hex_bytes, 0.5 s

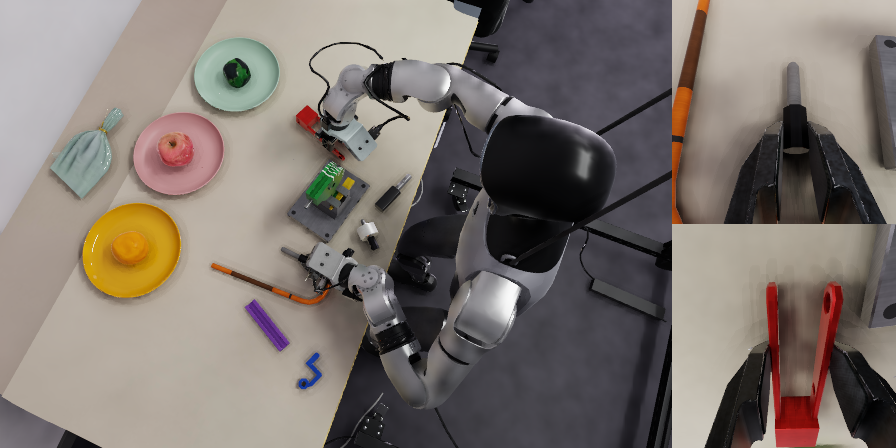R 0 957 481, -4 100 4, -68 0 -74, 35. L -53 961 220, -73 56 39, 46 -1 89, 15. Camera 972, 0 96 30, 100 0 0

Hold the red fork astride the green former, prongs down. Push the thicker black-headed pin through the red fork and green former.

7EF7F970E80F801803FFF8C77FA7747F5814807FFF
